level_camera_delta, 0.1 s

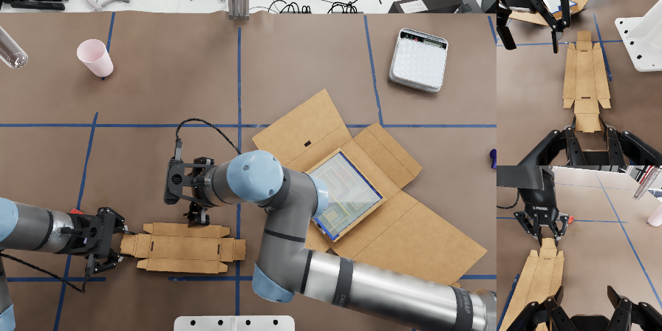R -131 725 192, -49 86 11, 5 -10 99, 88. L -276 773 86, 42 91 -2, -5 0 -100, 47. Camera 792, 1 94 35, 100 -1 0

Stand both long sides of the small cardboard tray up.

R500500500500500500500 L499499502500500500459
